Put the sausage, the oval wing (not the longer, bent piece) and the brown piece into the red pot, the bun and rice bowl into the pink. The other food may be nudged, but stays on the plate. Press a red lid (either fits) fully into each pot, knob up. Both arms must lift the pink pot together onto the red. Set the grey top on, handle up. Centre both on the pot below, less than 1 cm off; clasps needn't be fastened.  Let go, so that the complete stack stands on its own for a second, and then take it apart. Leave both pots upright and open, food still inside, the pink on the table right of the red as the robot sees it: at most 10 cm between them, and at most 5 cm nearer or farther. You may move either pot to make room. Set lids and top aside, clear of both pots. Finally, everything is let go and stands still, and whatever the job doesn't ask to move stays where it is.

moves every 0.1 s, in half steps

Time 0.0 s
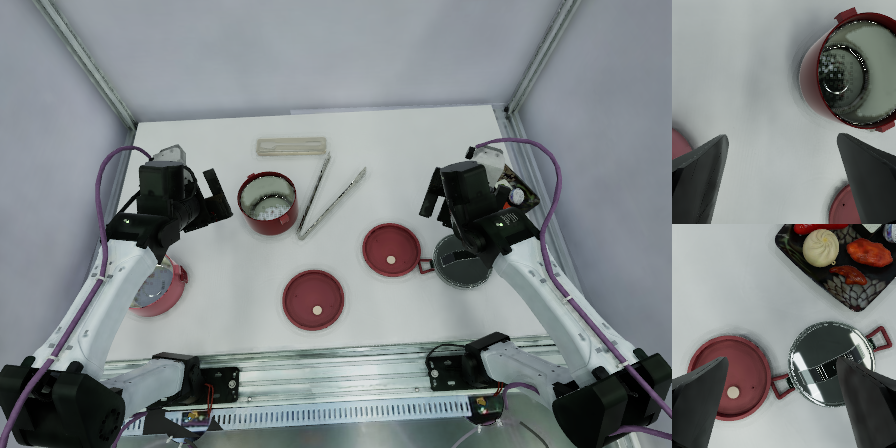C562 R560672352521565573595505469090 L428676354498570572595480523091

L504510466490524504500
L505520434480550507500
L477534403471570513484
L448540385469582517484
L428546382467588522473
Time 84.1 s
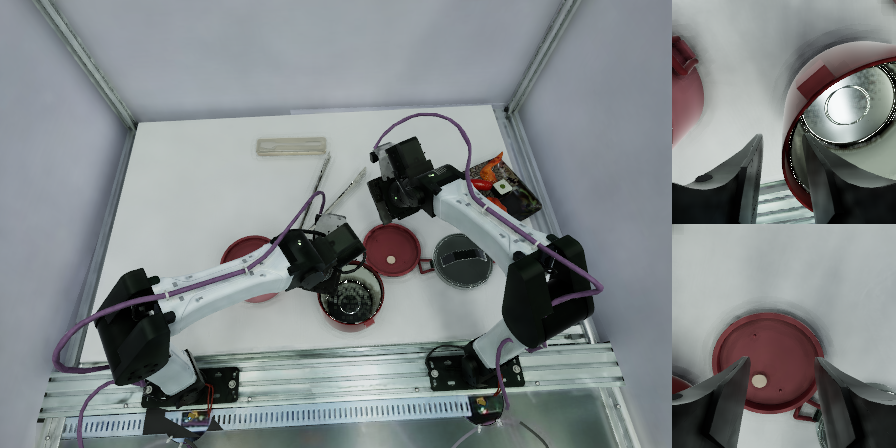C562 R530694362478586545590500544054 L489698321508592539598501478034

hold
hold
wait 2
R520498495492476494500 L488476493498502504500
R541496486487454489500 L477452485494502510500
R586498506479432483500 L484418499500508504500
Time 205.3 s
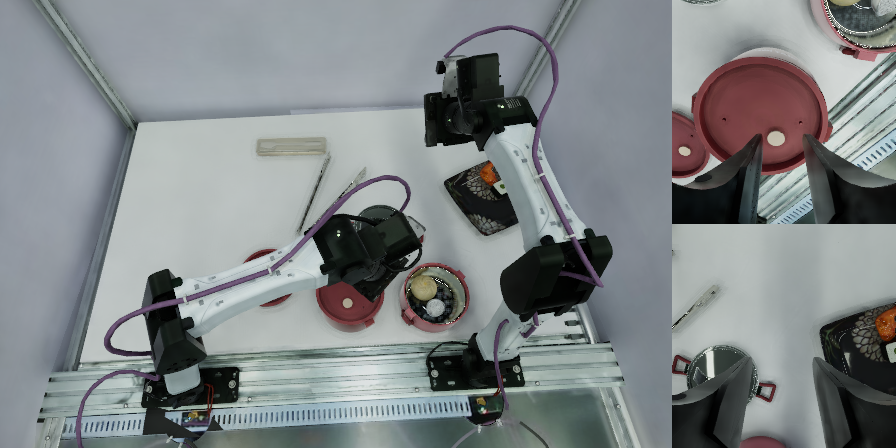C562 R553658389488572568599500516051 L512679312529592528570500429034

L446548465494504506500
L471550479496504504500
L483550485496502506500
L496536494
L504524498
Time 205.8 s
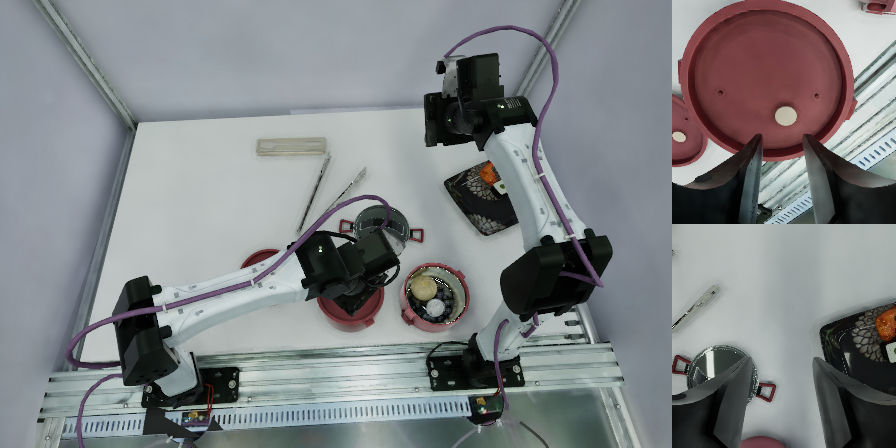C562 R553658389488572568599500516051 L505685308526593525569500428034

L506514498
L504514498
L502514498
L502514498
L500514498
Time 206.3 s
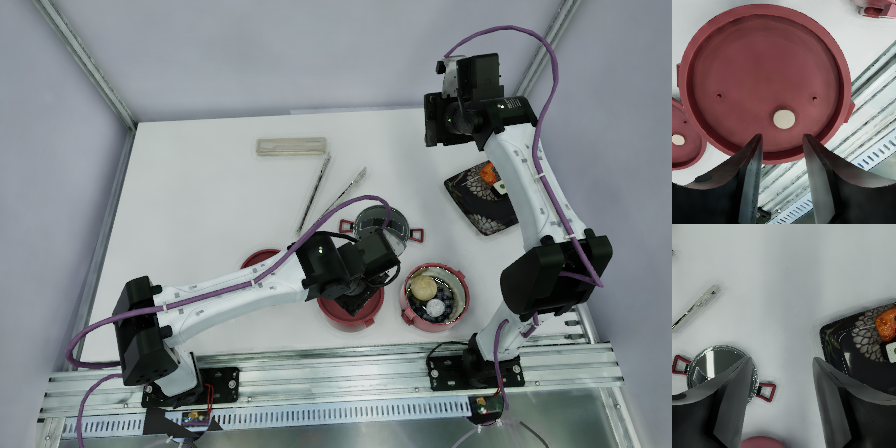C562 R553658389488572568599500516051 L506685309527593525569499428034

L500514498
L500512498
L500510500
L500508500
L500508500
L500508500
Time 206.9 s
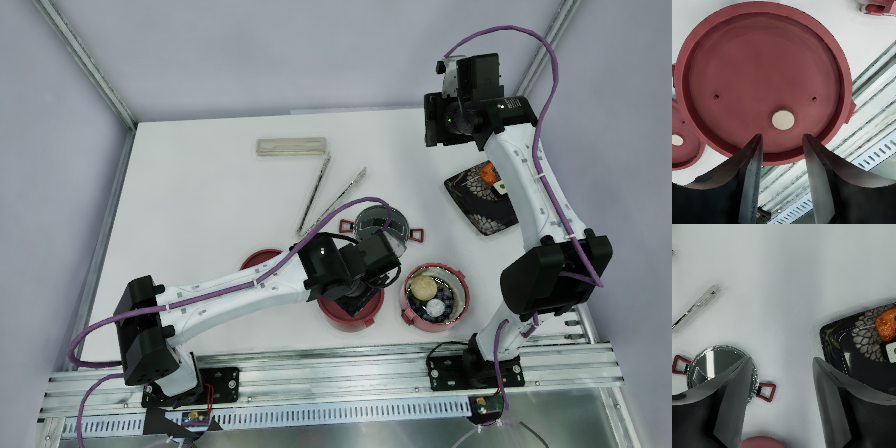C562 R553658389488572568599500516051 L506687308526593525569500428034

L500504500
hold
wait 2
L504514500502500498500
L506528502502500496500
L502538500
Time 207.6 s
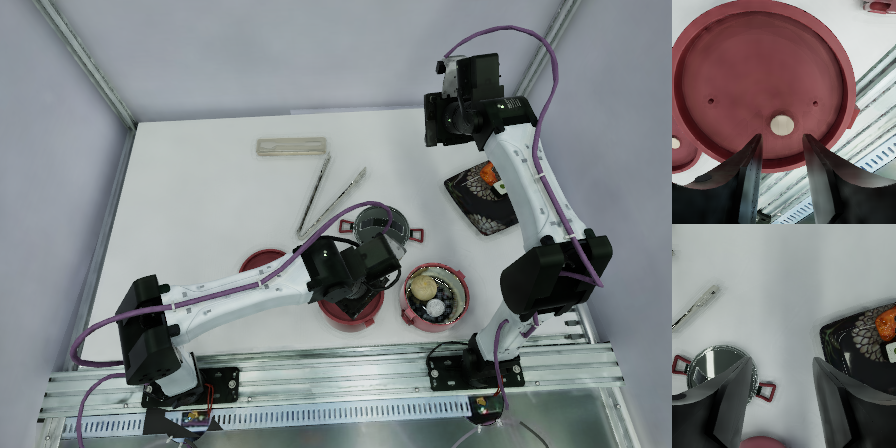C562 R553658389488572568599500516051 L505690308525594524569500428034

L500534500502500498500
L504518502
L506506504
L506500504
L502498504
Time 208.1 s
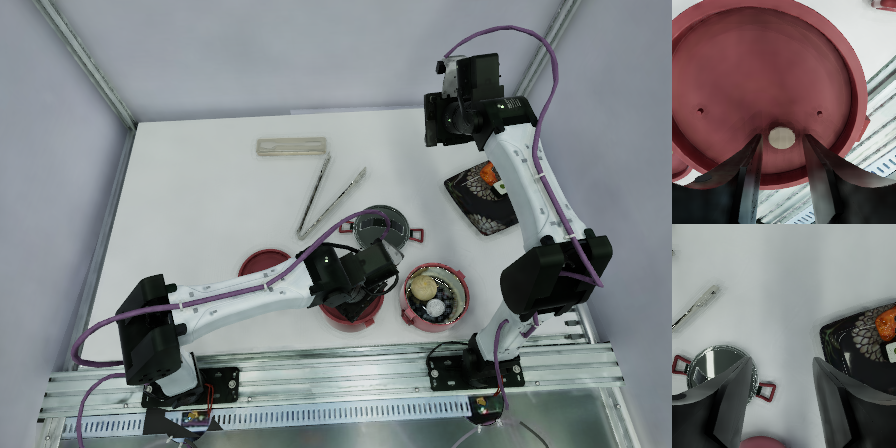C562 R553658389488572568599500516051 L505694308526593524569500427034

hold
hold
hold
hold
hold
hold
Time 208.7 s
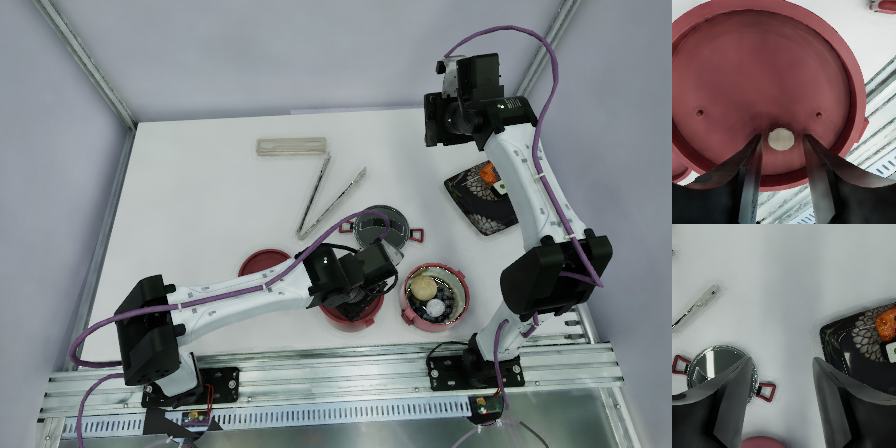C562 R553658389488572568599500516051 L506694308527593525569500427034

hold
hold
hold
hold
L498498500500500502466
L498498500500500502466
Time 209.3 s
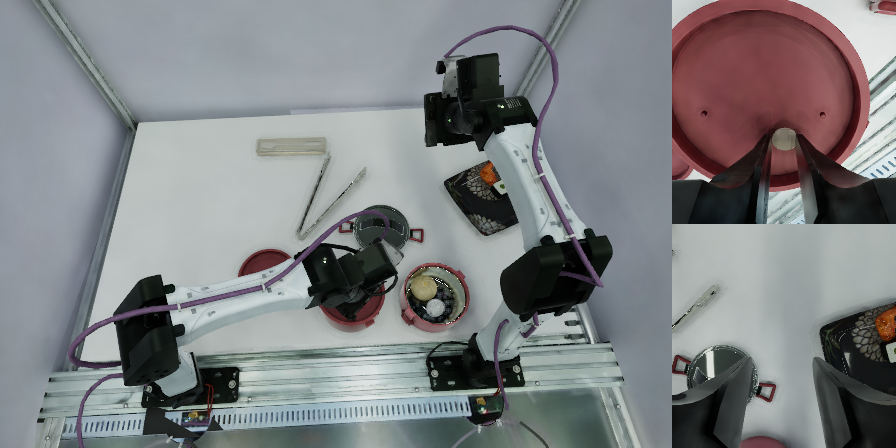C562 R553658389488572568599500516051 L506694308527593525569500427021

L498500500500500502479
L498500500500500502481
L498500500500500502481
L498500500500500502481
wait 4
L498492500500500500490
L498482500502500498490
L498470500502500492490
L498456500505500488490
L500442500507500484490
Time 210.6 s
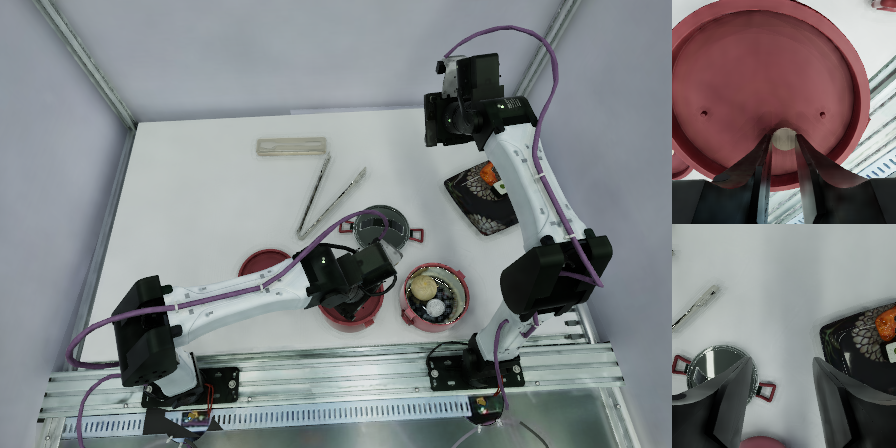C562 R553658389488572568599500516051 L505693308527593526569500428020

L502432500507500480490
L494436496507500482490
L488442493505500486490
L498430494503504486490
L510418498503508486490
